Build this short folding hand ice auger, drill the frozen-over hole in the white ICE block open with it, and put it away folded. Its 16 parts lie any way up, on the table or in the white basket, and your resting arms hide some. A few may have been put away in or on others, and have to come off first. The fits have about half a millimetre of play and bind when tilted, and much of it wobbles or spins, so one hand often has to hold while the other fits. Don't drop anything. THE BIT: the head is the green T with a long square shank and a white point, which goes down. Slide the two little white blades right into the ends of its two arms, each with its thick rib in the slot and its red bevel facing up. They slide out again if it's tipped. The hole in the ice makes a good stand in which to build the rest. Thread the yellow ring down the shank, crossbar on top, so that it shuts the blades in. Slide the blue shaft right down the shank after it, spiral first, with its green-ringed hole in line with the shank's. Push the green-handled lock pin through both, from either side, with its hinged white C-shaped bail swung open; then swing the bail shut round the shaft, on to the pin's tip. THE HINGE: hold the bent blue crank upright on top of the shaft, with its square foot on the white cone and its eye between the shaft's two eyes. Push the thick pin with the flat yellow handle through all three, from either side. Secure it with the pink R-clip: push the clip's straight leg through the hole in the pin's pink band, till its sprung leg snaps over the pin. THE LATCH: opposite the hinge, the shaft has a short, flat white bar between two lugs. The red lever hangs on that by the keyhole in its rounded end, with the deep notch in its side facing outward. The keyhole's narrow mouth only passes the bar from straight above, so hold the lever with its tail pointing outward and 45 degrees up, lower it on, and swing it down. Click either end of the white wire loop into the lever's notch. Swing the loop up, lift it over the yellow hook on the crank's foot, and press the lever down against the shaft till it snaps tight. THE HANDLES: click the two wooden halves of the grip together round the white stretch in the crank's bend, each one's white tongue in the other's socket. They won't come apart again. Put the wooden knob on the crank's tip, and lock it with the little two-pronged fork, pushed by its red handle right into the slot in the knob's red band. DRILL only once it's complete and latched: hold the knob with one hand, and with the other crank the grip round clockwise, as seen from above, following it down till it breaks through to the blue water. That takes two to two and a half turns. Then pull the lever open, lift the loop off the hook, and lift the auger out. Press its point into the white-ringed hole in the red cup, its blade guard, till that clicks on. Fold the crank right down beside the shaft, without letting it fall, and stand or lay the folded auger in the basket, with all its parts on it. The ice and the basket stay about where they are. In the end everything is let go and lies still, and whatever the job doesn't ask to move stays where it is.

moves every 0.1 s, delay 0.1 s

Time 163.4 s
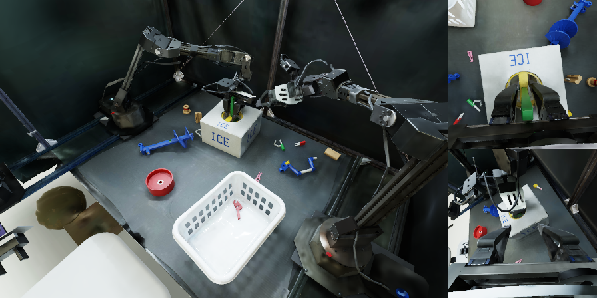C547 R536618408435561546574539554059 L508641415472587459419501559019

L500496500
L500497500
hold
hold
hold
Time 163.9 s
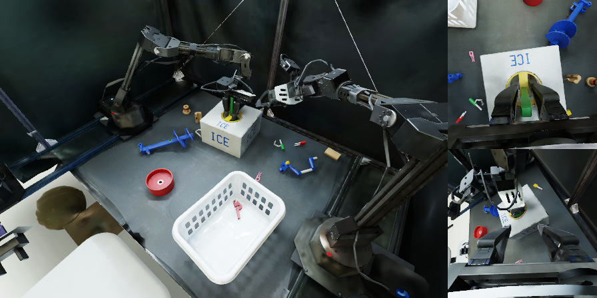C547 R536618408435561546574539554059 L508640416473587459419502559019

hold
L500500500500500500514
L500501500500500500509
L500501500500500500506
hold
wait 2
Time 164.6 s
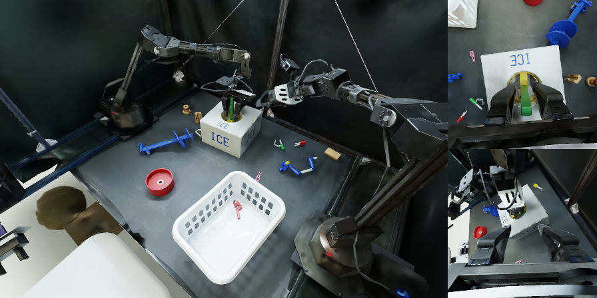C547 R536618408435561546574539554059 L508640416473587459419502559028

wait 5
L501491501
L502483502
L504476504
L504473505
L506474508
L507475510
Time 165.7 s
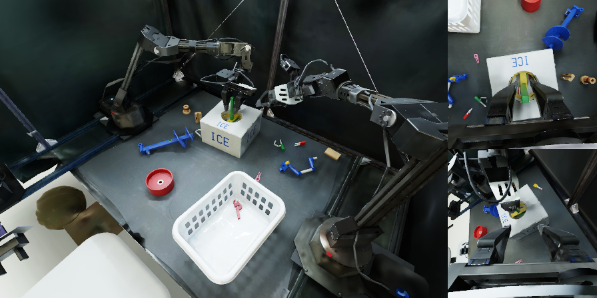C547 R536618408435561546574539554059 L508632416473587460420502560028

R496494495502497497476 L508478511
R492488489504495495476 L508483511
R485486485506492490487 L506486511500496501533
R478487483508490487500 L505487510500494499533
R475494486508488484500 L502485511499490496521
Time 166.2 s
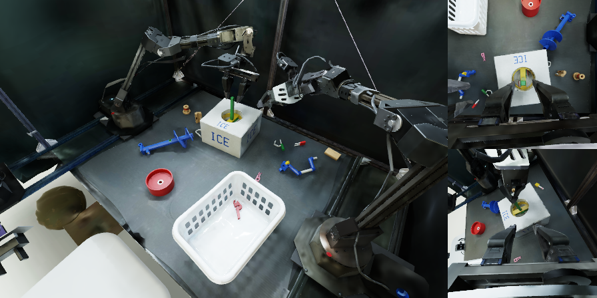C547 R534616405437564544574531560037 L510621419474588459419503558048

R475498490508487482500 L500479512499486492500
R476503494508487482500 L496474513498482489500
R475504498508488482500 L494474515498481489500
R474508501508488482500 L491477515498480490500
R473511503508488482500 L490480515498480490500
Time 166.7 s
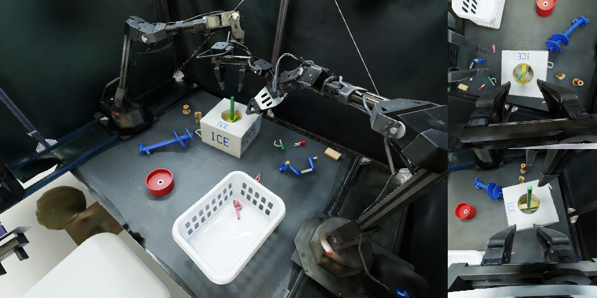C547 R524618400447575540567508574037 L509613423492589455410514542061

R471512505509488482500 L488482515498480490500
R470512506509488483500 L487484515498481490500
R467511506510487484500 L485488516498481490500
R465511506511487484500 L484491516497480491500
R462511506512487485500 L486494515497482492500
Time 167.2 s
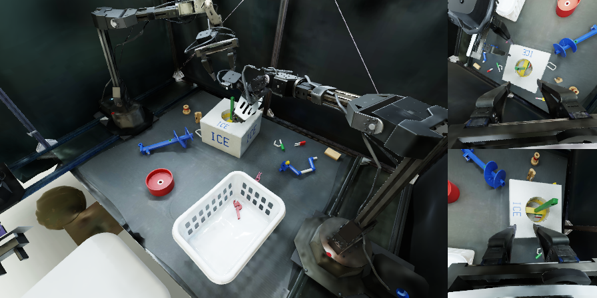C547 R512626400462584540548481586037 L501603430522586454406531514061

R459510506512486485500 L487497513498484493500
R458509505512486487500 L493501509498490497500
R457508504513487488500 L499504505499495499500
R468504503510491492500 L503506504499497501500
R468503501510491493500 L504505503
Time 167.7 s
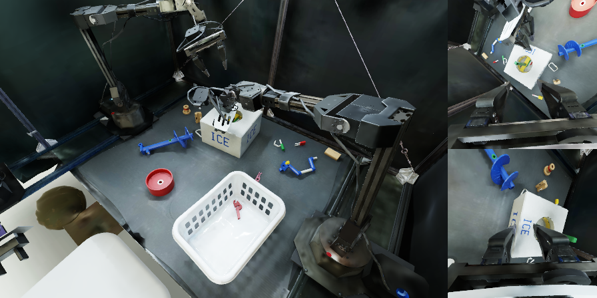C547 R496634400472585545524460589037 L496601433536583457408540499061

R464503502511490493500 L503505503
R466503500510490494500 L503505503
R462502497510490495500 L503504502
R460503497511490495500 L503505501
R462503497510490495500 L502505500
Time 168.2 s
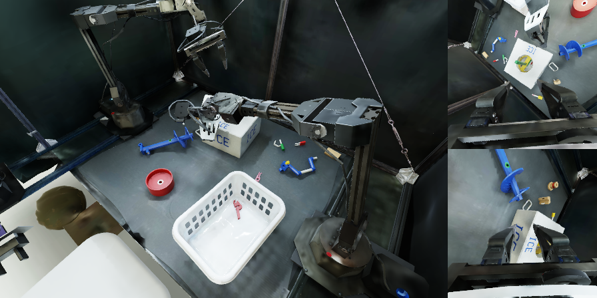C547 R483639399476582552506448585037 L496601433537583458408540498061

R460503494510489496500 L501503501
R458504493511489496500 L500502500
R458505492511489496500
R456505490510489497500
R456506490510489497500
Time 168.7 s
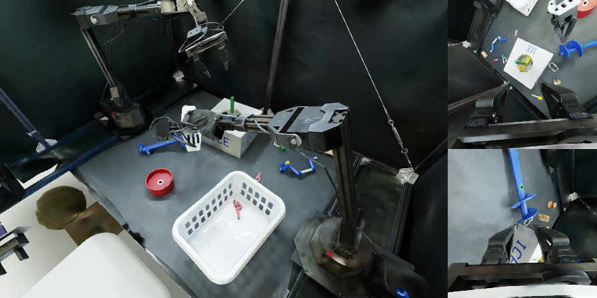C547 R468645396475577558487438577036 L497602434537583458408539497061

R457507491510489497500
R469502493507492499500
R471503497506493501500
R470506500506494501500
R470508501506494501500
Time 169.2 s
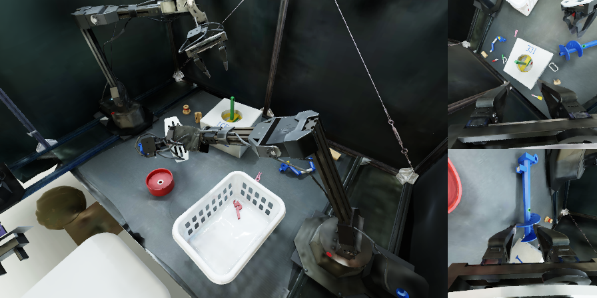C547 R456652393471573562474432569036 L497602434537583457408539497061

R472505498506495501500
R479498498504496502500
R484497502503498502500
R487497506502499502500
R489498508502499502500
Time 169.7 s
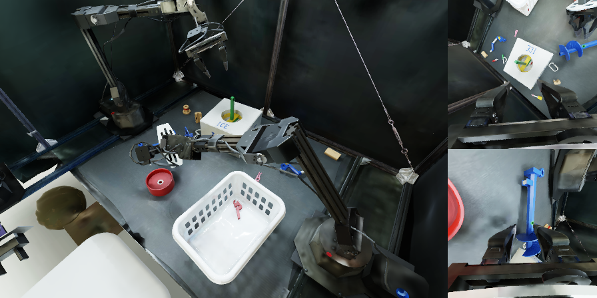C547 R449657393469571563469430565036 L497602434537583457408539497061

R490496507502499502500
R492495508502499503500
R492496508502499502500
R492496509502499502500
R493494509502500502500
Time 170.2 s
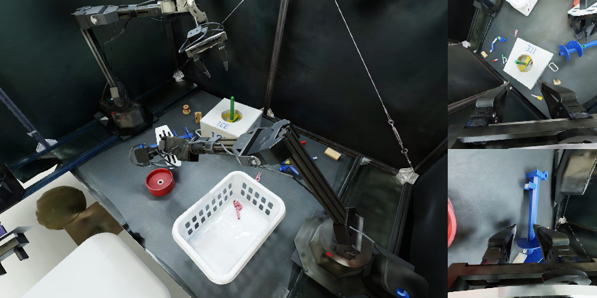C547 R446661394469571563468430564036 L497602434537583457408539497061

R494492506502500503500
R495490505502500503500
R495489504502500503500
R496490503
R496490503
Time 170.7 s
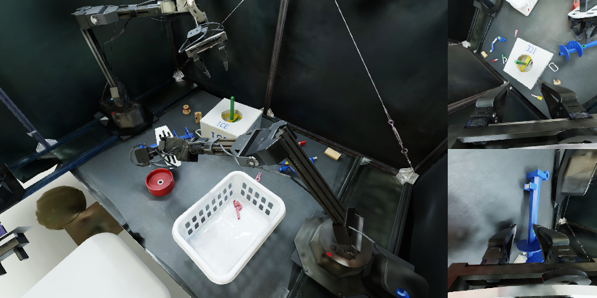C547 R446662395469571563468430563036 L497602434537583457408539497061

R496490503
R496491503
R497492502
R498494502
R499496501
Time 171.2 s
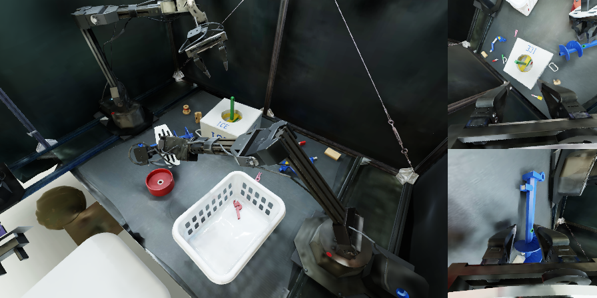C547 R445660396468570564469429563036 L497602434537583457408539497061

R500496501
R499496500
R499497500
R500498499
R500498499
R500498499
R500498499
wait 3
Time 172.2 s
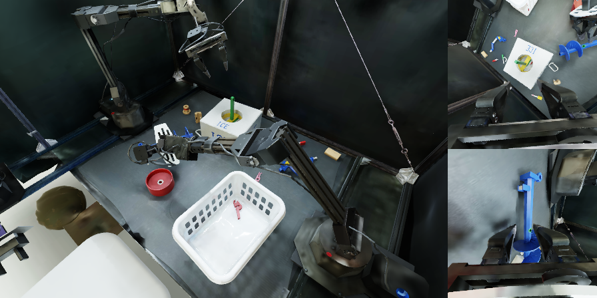C547 R445659396467569564470428563036 L497602434537583458408539497061

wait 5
R501497501499501499500
R502493504498502499500
R498497508
R495500511
R494506511
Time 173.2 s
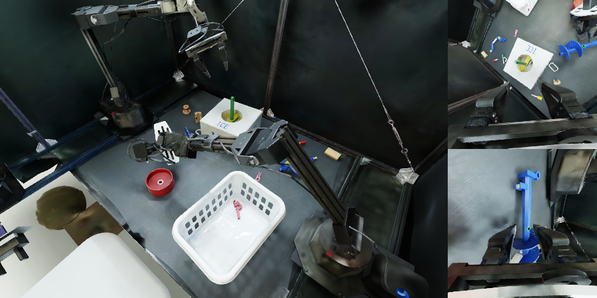C547 R445658397468570563471429564036 L497602434537583458408539497061

R497511507
R497511506
R497512506
R496513506
R496512507
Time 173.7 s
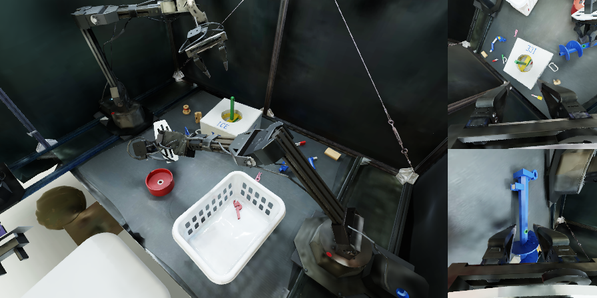C547 R444659400468570564471429564036 L497602434537583458408539497061

R496512507
R498510506
R499508503
R499508502
R499507501
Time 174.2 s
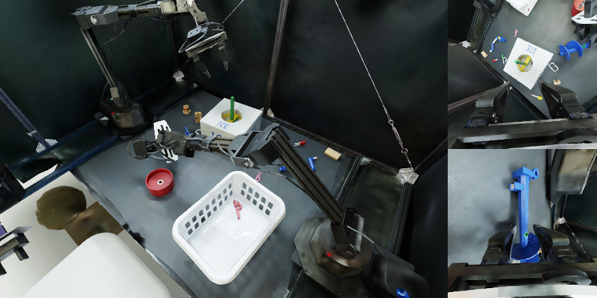C547 R443661402468570564471429564036 L497602434537583458408539497061

R499507501
R499507501
R499505501
R499502501
hold
hold
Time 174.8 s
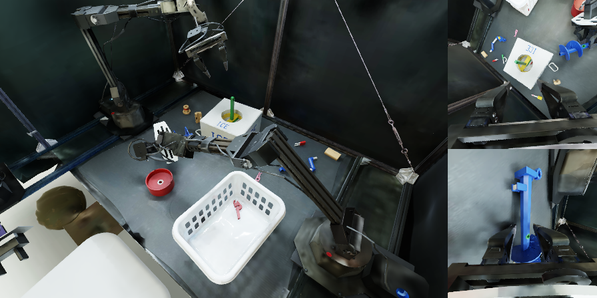C547 R443662402468571563470429564036 L497602434537583458408539497061

hold
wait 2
R500500501500501500463
R500499501501501500463
R500500500500500500479
R500500499500500500481
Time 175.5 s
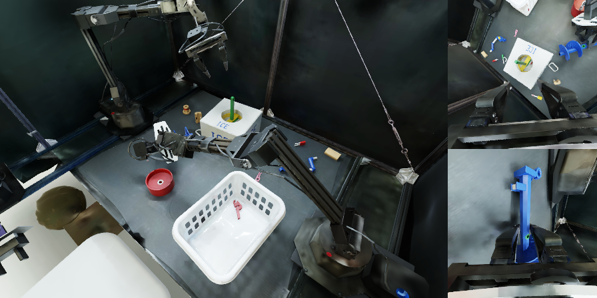C547 R443662402469570564471429564020 L497602434537583458408539497061

R500500499500500500481
R500500499500500500481
R500491499
R501482500
R500470501500500501490
R497458501501500503490
R496443500500499510490
R495431499498499517490
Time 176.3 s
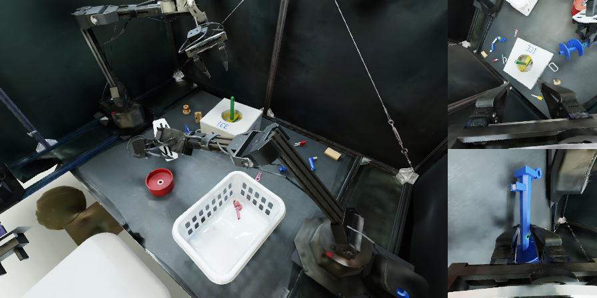C547 R443657402469572562471430565020 L497602434537583458408539497061

R499433497496499521490
R504441495495499522490
R507448494495499522490
R508450492496499522490
R511452492496500522490
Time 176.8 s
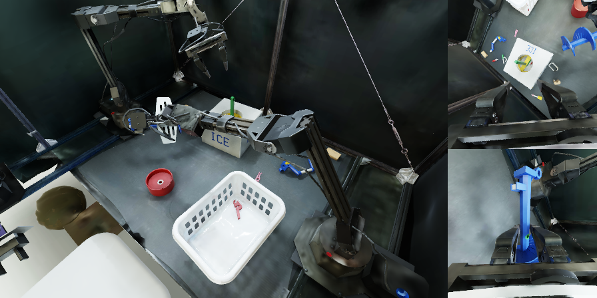C547 R443634400448564557491429570020 L497602434537583458408539497061

R513454492496501522490
R516455493497502523490
R519456495497503523490
R521458496497505523490
R523459498497506522490
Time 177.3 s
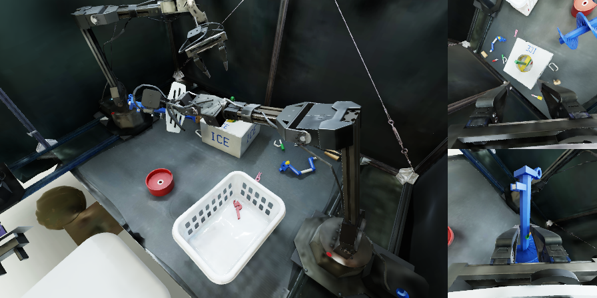C547 R448618398433549556513434574020 L497602434537583458408539497061

R525460499498506522490
R527462501499506522490
R531464504499508522490
R533466505499509521490
R535468507499510521490
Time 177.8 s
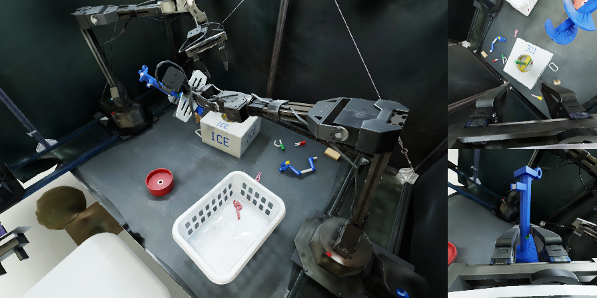C547 R460599399426525562543446573020 L497602434537583458408539497061

R535470508499511521490
R537473511500512520490
R540475513501513519490
R540478514501513517490
R540481515501513516490
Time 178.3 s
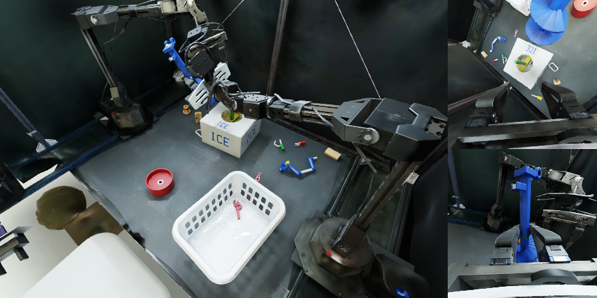C547 R475586404433504575569464563020 L497602434537583458408539497061

R528488510501509511490
R529491511501510510490
R532492513501511512490
R527494511501510509490
R531495514501511509490
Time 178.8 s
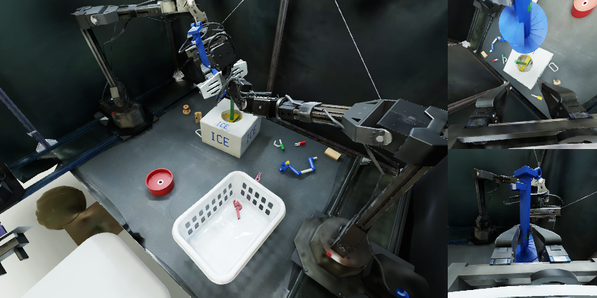C547 R488579409447491584584478550020 L497602434537583458408539497061

R533496516501513511490
R528497513501510509490
R529502516501512508490
R530507519501513509490
R524509517501511506490
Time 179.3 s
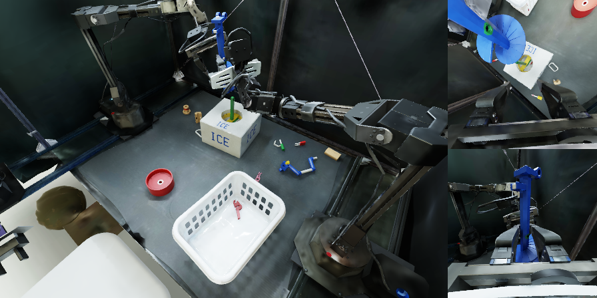C547 R501576416464481591593491535020 L497602434537583458408539497061

R519517515500509505490
R515521513500508504490
R512522512500507503490
R509522510499505502490
R506521506499503501490
